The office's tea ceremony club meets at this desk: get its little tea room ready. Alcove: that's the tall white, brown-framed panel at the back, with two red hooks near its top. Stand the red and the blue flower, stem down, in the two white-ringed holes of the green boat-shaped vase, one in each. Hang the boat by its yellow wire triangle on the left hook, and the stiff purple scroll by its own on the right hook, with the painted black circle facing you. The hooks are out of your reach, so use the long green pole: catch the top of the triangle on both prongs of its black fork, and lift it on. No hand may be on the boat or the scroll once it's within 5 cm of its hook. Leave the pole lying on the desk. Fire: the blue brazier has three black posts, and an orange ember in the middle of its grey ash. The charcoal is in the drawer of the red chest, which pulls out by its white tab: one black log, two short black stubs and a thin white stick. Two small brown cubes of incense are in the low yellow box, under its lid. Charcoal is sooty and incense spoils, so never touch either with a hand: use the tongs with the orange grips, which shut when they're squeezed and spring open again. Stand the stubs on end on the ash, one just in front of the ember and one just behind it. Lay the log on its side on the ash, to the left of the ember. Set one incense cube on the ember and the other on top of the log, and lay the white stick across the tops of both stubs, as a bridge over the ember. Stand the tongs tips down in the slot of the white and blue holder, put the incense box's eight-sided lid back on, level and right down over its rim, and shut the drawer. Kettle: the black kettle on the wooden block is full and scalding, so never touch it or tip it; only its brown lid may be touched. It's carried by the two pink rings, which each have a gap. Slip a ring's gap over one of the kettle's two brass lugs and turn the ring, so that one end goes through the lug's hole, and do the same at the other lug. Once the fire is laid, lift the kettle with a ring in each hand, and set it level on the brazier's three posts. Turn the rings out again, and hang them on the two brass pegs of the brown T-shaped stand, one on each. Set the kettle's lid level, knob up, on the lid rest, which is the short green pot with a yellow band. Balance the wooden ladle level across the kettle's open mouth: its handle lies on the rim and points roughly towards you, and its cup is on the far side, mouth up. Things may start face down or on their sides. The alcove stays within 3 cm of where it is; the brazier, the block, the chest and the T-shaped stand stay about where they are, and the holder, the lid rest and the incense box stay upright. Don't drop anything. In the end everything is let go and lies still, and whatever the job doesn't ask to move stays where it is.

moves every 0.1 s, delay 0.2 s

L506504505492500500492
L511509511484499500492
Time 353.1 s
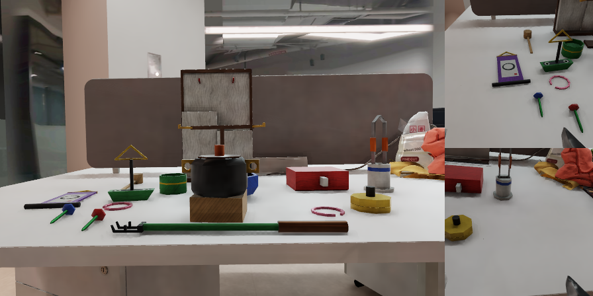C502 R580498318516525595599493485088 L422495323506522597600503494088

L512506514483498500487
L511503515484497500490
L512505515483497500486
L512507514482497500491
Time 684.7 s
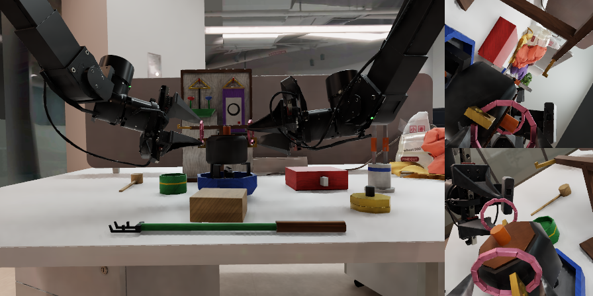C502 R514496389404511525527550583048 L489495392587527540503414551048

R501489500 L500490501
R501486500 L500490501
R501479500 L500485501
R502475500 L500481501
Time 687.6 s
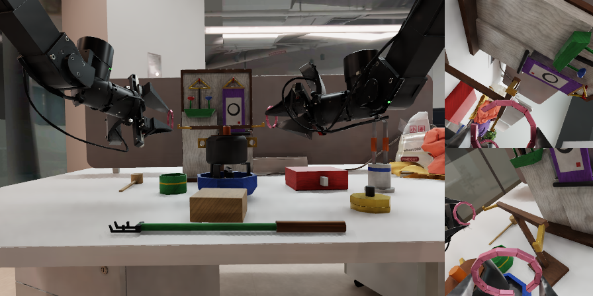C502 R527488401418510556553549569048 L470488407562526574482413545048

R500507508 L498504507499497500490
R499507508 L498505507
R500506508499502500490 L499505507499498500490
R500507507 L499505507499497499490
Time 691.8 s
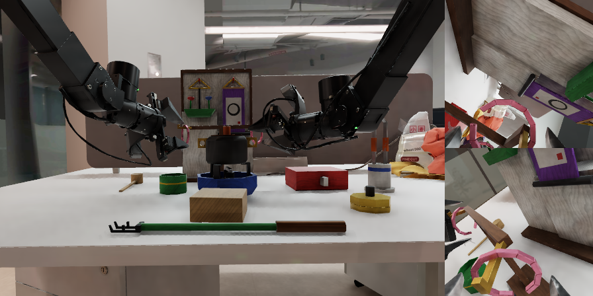C502 R520496414420510559556549567063 L477496418558526578479413544063

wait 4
R508496491 L491496492
R515492482 L482492485
R518485473502500498500 L481486482504502503500
R517479469505500496500 L485481483508504506500
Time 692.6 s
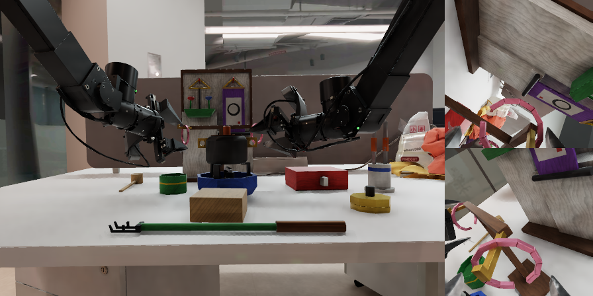C502 R521498411420512559556551566063 L475497416558528576480414547063

R510484476505499496500 L493486488507504506500
R504488474505499493484 L502492491507505507500
R502491467504500489484 L505494493508506508500
R502489464505500486491 L506494493508506509500
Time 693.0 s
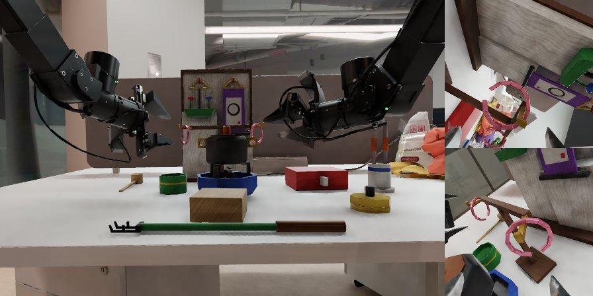C502 R527492401421514560559547566060 L470493411559527576487410542063

R502489463506500486486 L508493493509507510493
R503493463505500486487 L508494492509507510493
R504493463505500485493 L509496492508507510500
R502496477504500490500 L506496494506505507500
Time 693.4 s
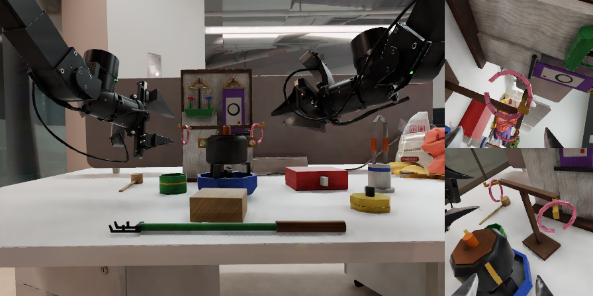C502 R528488387424523561565534568039 L471493409562527574500406534059

R502497476503500491493 L506495494506505507500
R503497469503500489493 L506495494507506508500
R503491463505500486500 L508495492508507510500
R501495477503500490500 L506495494506504507500
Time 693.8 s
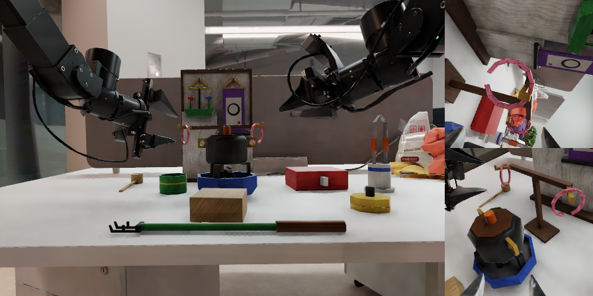C502 R530486377428531562569522569031 L473492408565527571512404526057

R502499477502500490500 L506495494506504507493
R504499469502500488500 L506496494507505508493
R503493462504500487500 L507496493508507509500
R502497476503500491500 L506496494505505506500
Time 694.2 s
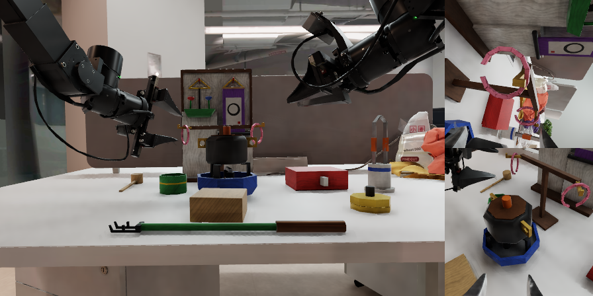C502 R530483366433538564571509570029 L475492406566529569523404517053

R501503491500500496500 L507495493507506508500
R501505498 L509494491510508512500
R500503499 L511493490512510515494
R500503499 L512493490513511516494
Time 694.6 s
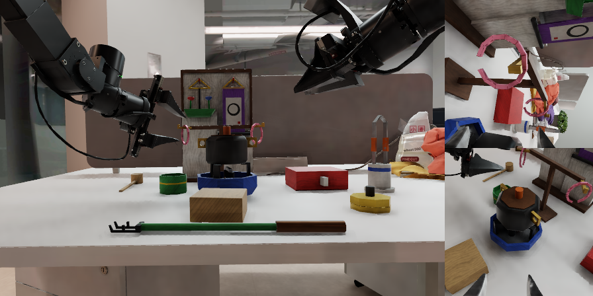C502 R531480358437542565572500570029 L477492404568531566534406508051

R500503499 L511494490513511515493
R500502499 L511495489513511515500
L511494489513511515494
L511493490513510515500
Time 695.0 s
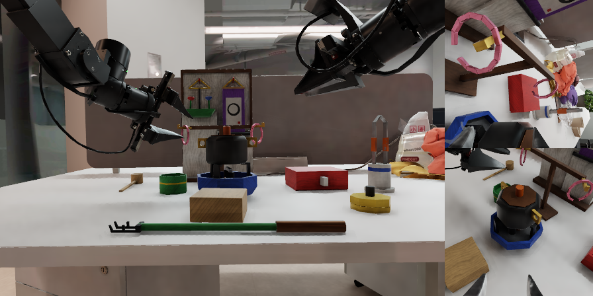C502 R531481358437542565572500570029 L480492401571534561551415489043

L511493490513510516495
L510495490512510516500
L509495490512510516500
L509495490513510516500
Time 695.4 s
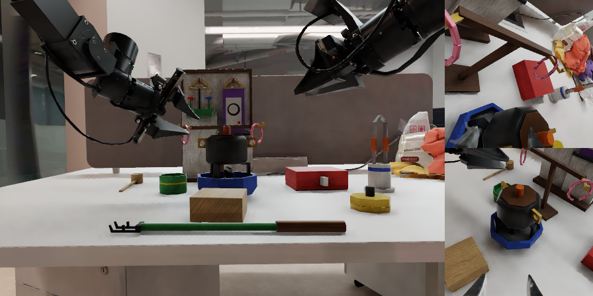C502 R531481358437543565572500570029 L484491397572539557563428469037

L509495491513510516500
L510495491513510516500
L509496491513510515500
L509496490512510515500
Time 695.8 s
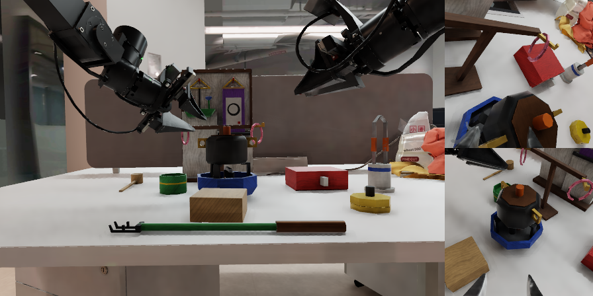C502 R531481358437543565572500570029 L488490394572545553569447451036

L509495490512509516500
L509494491513509516500
L508495491512509515500
L506496493510508513500
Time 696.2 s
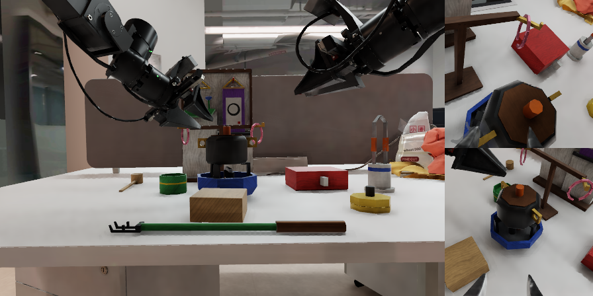C502 R531481358437543565572500570029 L492489391570551551569469435036

L505496494509506510500
L505496494508506509500
L505495494508506509500
L505496493508506510500
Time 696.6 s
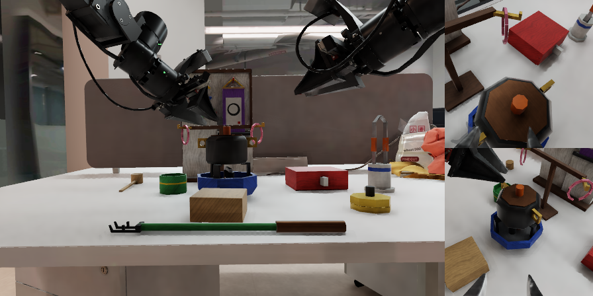C502 R531481358437543565572500570029 L494489388567555550565488425036

L504495495506504507500
L502495498504502504500
L499495500
L499496500
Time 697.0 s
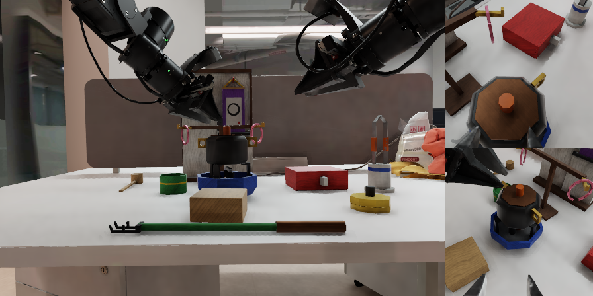C502 R531481358437543565572500570029 L496489386565558549560500420036

L499496499
L499496499
L500497499
hold
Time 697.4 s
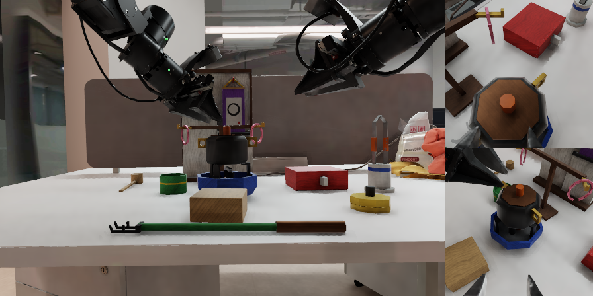C502 R531481358437543565572500570029 L496488387565557550560501420036

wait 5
L505505504
L509508507
L511510509
L510510509
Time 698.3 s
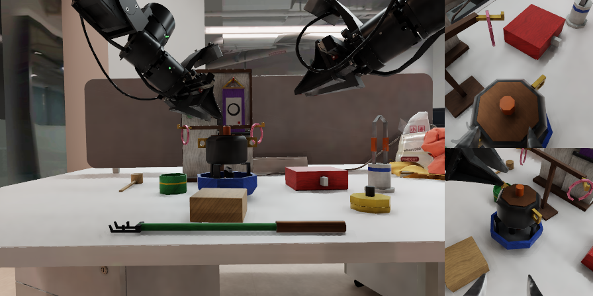C502 R531481358437543565572500570029 L497488387565557550560502420036

L508507508
L505504506
L505504506
L505505507
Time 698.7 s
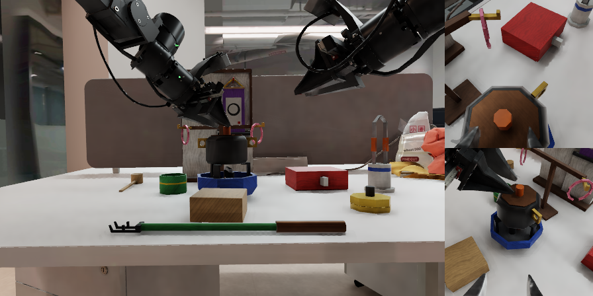C502 R531481358437543565572500570029 L500491389565558550560502420036

L506506506
L506506506
L504503505
L502502503
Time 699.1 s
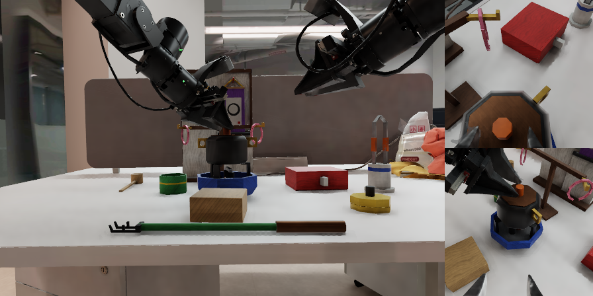C502 R531481358437543565572500570029 L502492390565558550560502420036

L501501503
L501501503
L501501502
L501502502
L501502502
hold
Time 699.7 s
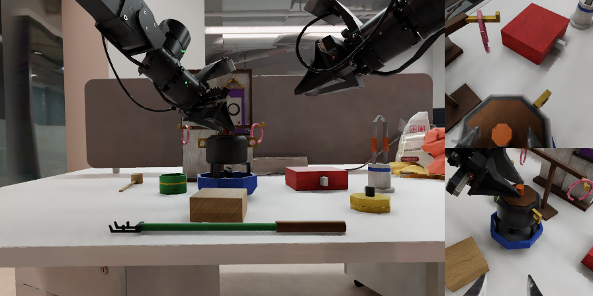C502 R531481358437543565572500570029 L502493391565558550560502420036

hold
hold
L500500500500499500494
L500500500500499500494
hold
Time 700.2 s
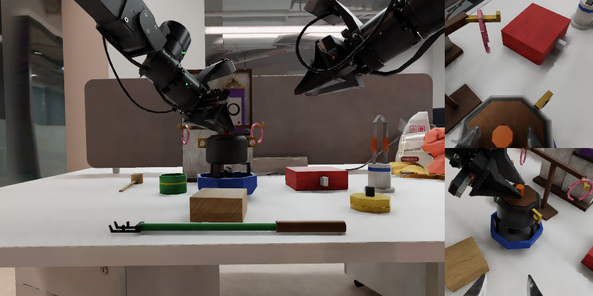C502 R531481358437543565572500570029 L502493391565557550560502420035

hold
hold
hold
L500500499500500500470
L500499500500500500470
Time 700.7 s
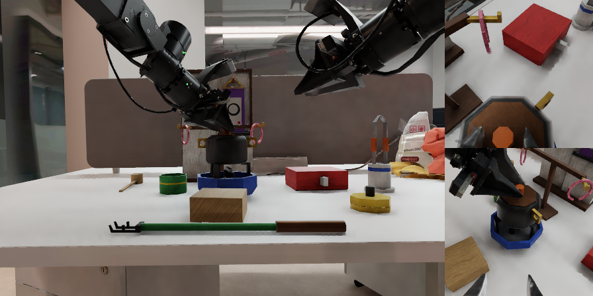C502 R531481358437543565572500570029 L502493391564557551561502421031

L500499500500500500485
L500499500500500500488
L500499500500500500487
L500499500500500500487
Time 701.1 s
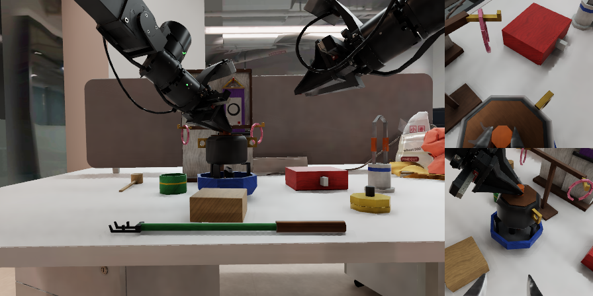C502 R531481358437543565572500570029 L502493391564558550561502421014

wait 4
L500494500
L500488500
L494477496
L487469491
L477469489501498499490
L470476489500497499490
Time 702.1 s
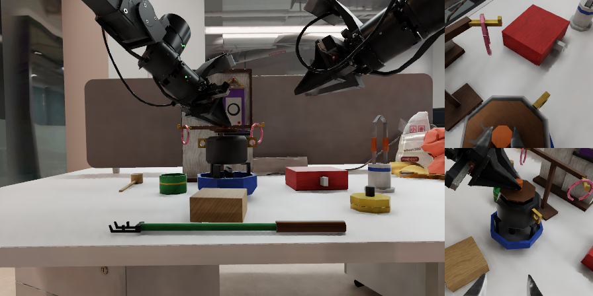C502 R531481358437543565572500570029 L501489390564558550561501421014

L468484490499497500490
L467497497499497500490
L466506503500497500490
L468511507500497500490
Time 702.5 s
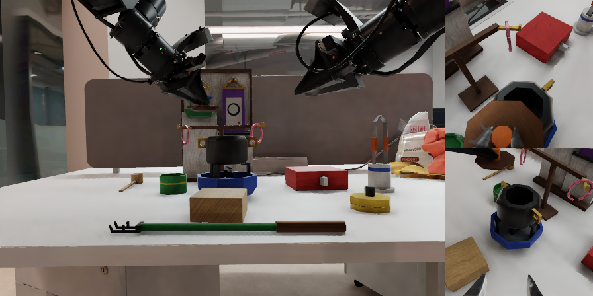C502 R531481358437543565572500570029 L490479387561558554565501424014

L475516513501497500490
L481520518502498499490
L486525519502499499490
L488532520501499499490
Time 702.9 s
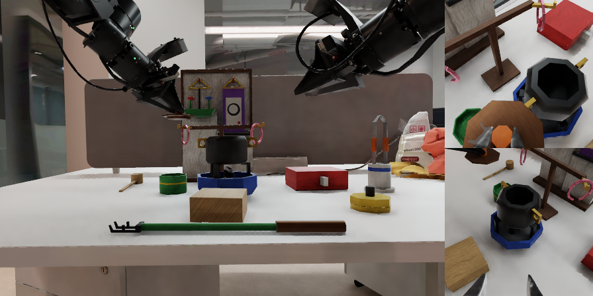C502 R531481358437543565572500570029 L478484391558559557570501428014

L491531522501499499490
L494528520501499499490
L497517513
L499511512
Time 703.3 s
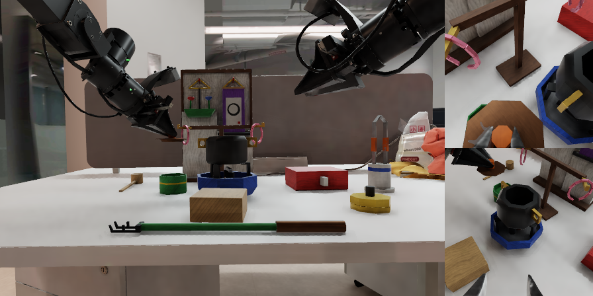C502 R531481358437543565572500570029 L473496398556559558572501431014

L500511513502500499490
L500514512
L499513509
L498508508
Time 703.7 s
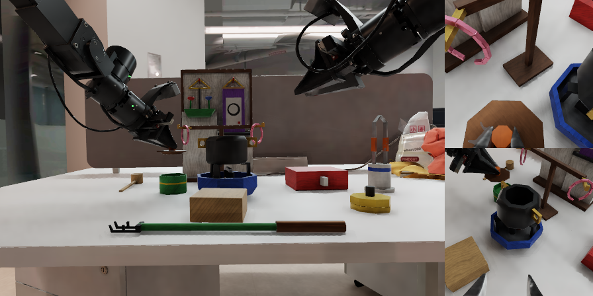C502 R531481358437543565572500570029 L473502402555559559573501431014

L499506508
L500506507
L500507506
L499507505501500500490
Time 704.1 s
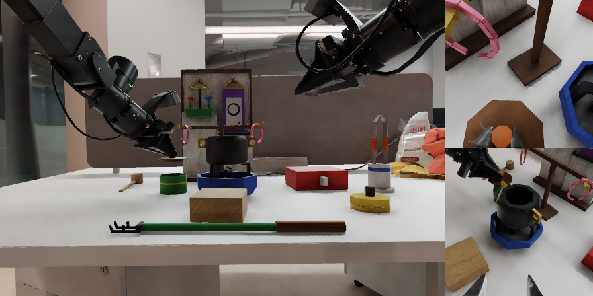C502 R531481358437543565572500570029 L472506405555559560573501432014

L500506505
L500503504
L499502503
L499501502
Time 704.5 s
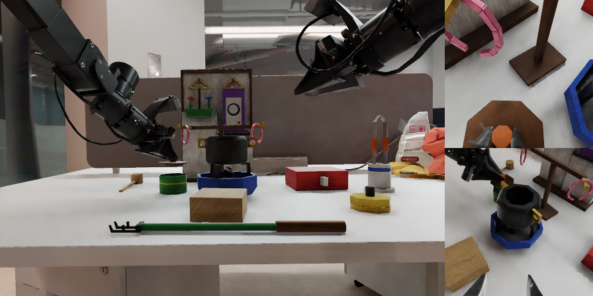C502 R531481358437543565572500570029 L472508406555559560573501432014

L499501502
L499501502
L499501502
hold
hold
